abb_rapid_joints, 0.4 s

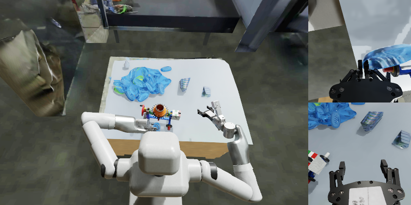R joints -33 59 35 -124 63 40 11, 437 -321 237, 81 35 -47, 38 -92 -2, 69. L joints -89 35 112 -117 124 -49 16, 298 12 61, 4 -32 -95, 99 -11 8, 3. Camera -122 19 1243, 51 1 -86, 3 -100 1
T_ROB_R: MoveAbsJ [-33.0,59.4,34.8,-123.6,63.2,39.9,11.1], vmax, fine, tool0;
T_ROB_R: g_MoveTo 69.5;
T_ROB_L: MoveAbsJ [-88.6,35.2,111.8,-117.0,124.0,-49.2,16.5], vmax, fine, tool0;
T_ROB_L: g_MoveTo 3.4;

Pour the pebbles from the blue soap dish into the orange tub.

T_ROB_R: g_MoveTo 69.8;
T_ROB_L: MoveAbsJ [-87.2,32.4,113.1,-115.9,126.0,-49.9,14.1], vmax, fine, tool0;
T_ROB_L: g_MoveTo 0.0;
